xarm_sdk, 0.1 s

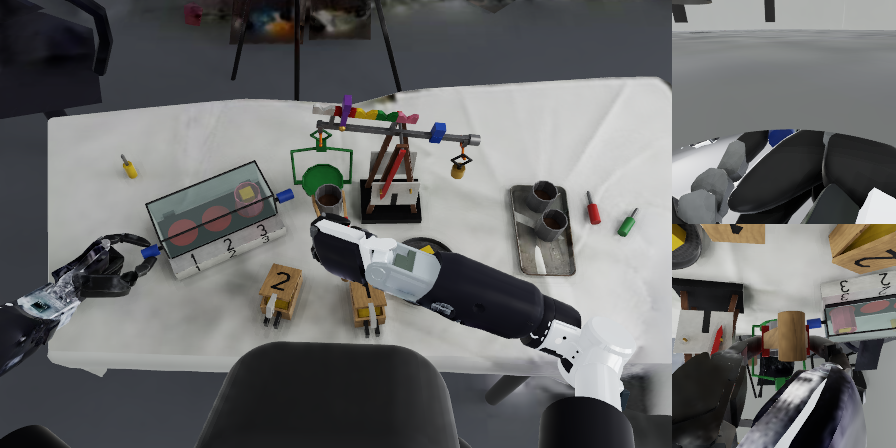R 399 8 128, 70 21 -68, -24 97 5, 38, tips 20 -5 149, 13 55 147, 0 30 93, -13 21 91, -33 33 93. L 401 306 60, 46 -89 2, 89 46 1, 18, tips 18 15 147, 29 58 136, 28 31 78, 40 30 74, 52 32 72. Camera 2 2 895, 48 1 -88, 1 -100 0
right.set_servo_cartesian([398.9, 7.7, 128.2, 175.7, 47.2, -169.3])
right.set_gripper_position(337)
right.move_thumb(19.8, -5.0, 148.8)
right.move_index(12.9, 54.6, 147.2)
right.move_middle(-0.2, 29.9, 92.9)
right.move_ring(-13.2, 20.6, 91.1)
right.move_little(-33.4, 32.8, 92.6)
left.set_servo_cartesian([401.1, 306.1, 59.6, 38.0, 88.7, -24.3])
left.set_gripper_position(166)
left.move_thumb(18.1, 14.8, 146.7)
left.move_index(28.9, 58.3, 136.5)
left.move_middle(28.1, 31.4, 78.3)
left.move_ring(39.7, 30.2, 74.3)
left.move_little(51.6, 31.5, 72.3)

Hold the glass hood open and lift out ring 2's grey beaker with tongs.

right.set_servo_cartesian([398.9, 7.9, 128.3, 175.7, 47.2, -169.3])
right.set_gripper_position(0)
right.move_index(12.9, 54.5, 147.2)
left.set_servo_cartesian([398.0, 304.9, 53.7, 70.7, 89.7, 8.0])
left.set_gripper_position(233)
left.move_thumb(18.1, 14.4, 146.8)
